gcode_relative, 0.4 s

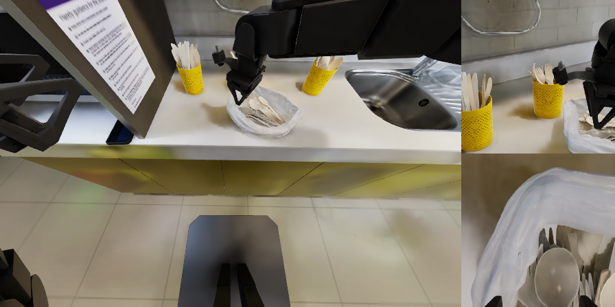R 582 -11 96, 9 7 -99, 82 -56 4, 37. L 395 266 266, 82 -57 4, -57 -82 0, 99. Base. Camera 218 26 363, 51 -1 -86, 0 -100 1

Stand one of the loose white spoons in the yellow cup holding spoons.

T1 G91 G1 X3.1 Y-10.9 Z-9.3 A-2.8 B1.9 C0.7 S37.7
